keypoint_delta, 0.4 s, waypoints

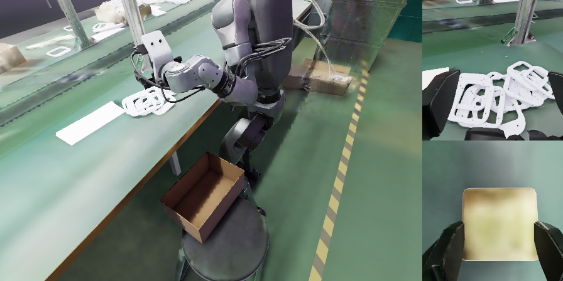R 82 372 921, -20 92 -35, -84 3 55, 54. L -171 282 539, -56 26 79, 81 -4 59, 82. Camera 424, -3 73 68, 100 4 0

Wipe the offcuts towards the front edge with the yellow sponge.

R596502498401496548496491526 L500500500
